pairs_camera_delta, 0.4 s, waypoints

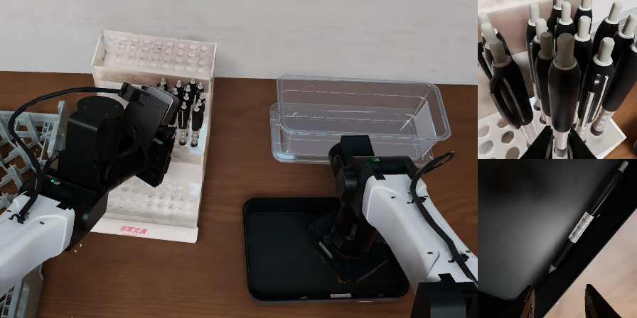R 148 169 840, -8 59 80, 57 69 -45, 32. L -108 -41 819, 45 -37 81, 84 50 -23, 9. Camera 879, 9 -54 -84

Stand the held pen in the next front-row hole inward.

R: position x=-9 y=+7 z=+26 rotation rx=-12.0 ry=+19.6 rz=+21.8 grip=+1 | L: position x=-1 y=+5 z=+6 rotation rx=-1.2 ry=-0.2 rz=+0.0 grip=-9
